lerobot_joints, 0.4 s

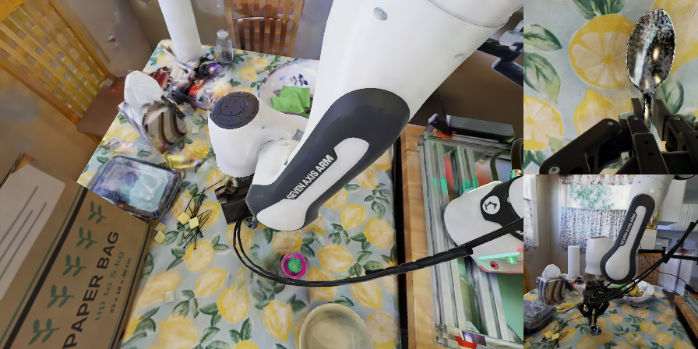R joints 2 35 -1 -129 2 165 58, 532 11 41, 3 0 -100, 85 53 2, 16. Camera 441 230 638, 9 -44 -89, -98 -20 1
{"j1.pos": 2.5, "j2.pos": 34.9, "j3.pos": -1.0, "j4.pos": -128.8, "j5.pos": 1.5, "j6.pos": 165.1, "j7.pos": 58.2, "grip.pos": 18}

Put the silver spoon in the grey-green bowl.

{"j1.pos": 12.5, "j2.pos": 19.4, "j3.pos": -7.0, "j4.pos": -139.5, "j5.pos": -3.6, "j6.pos": 159.9, "j7.pos": 67.7, "grip.pos": 0}
